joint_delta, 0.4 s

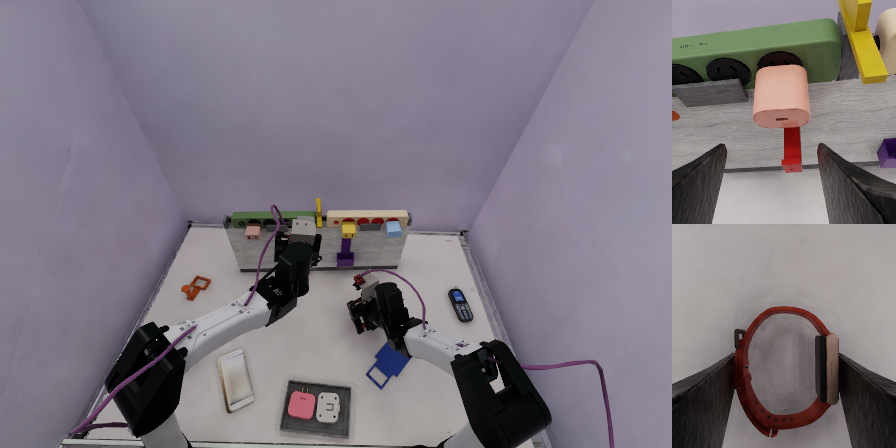R joints 24 95 44 12 -7 -7, 371 -123 55, 65 43 -63, 55 -84 0, 66. L joints -39 104 76 16 -44 2, 475 76 256, 99 9 -14, 7 -99 -15, 64. Camera -46 -24 880, 69 -1 -72, 1 -100 3

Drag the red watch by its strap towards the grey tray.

R600492499499539536496 L500500501495497500500
